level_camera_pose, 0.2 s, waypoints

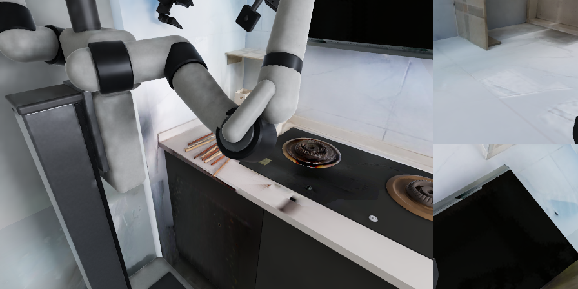R 150 10 741, 26 38 89, -72 -53 44, 89. L -114 55 1042, 54 61 58, -43 79 -43, 89. Camera 557, 0 49 87, 100 1 0
R537503435526538589428447544089 L471514510554561558457579457089

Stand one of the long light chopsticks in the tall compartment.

R537499442518538591430440539089
